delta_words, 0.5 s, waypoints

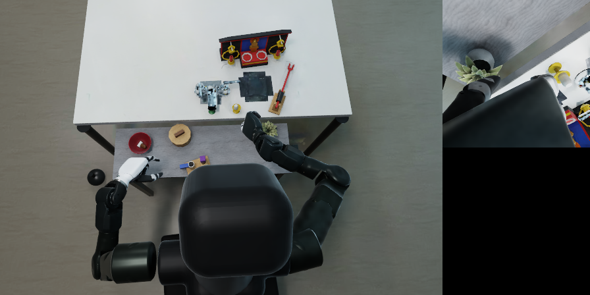R 121 1122 445, 4 91 40, -82 -20 54, 40, tips -30 54 207, -22 109 201, -28 70 135, -50 80 129, -71 91 124. L -235 1116 275, 71 65 27, -26 -11 96, 44, tips 10 51 215, 6 113 210, 19 64 148, 41 72 143, 64 83 142. Camera 1188, 0 95 30, 100 0 0

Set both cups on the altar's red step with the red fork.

R right 82 up 24 away 64 tipaway 22 ccw 10 tipright 26 open 6t500500500i500500500 L right 0 open 6t500501500i500500500
